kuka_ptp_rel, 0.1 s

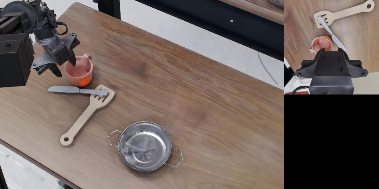R joints 37 25 10 -10 51 148, 305 207 78, 13 -4 -99, -96 25 -13, 29. Camera 30 -148 635, 45 28 -84, 53 -85 0

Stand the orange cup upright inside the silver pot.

PTP_REL {A1 -0.45, A2 1.27, A3 -0.48, A4 0.28, A5 -0.73, A6 -0.56}
GRIP(30.0)
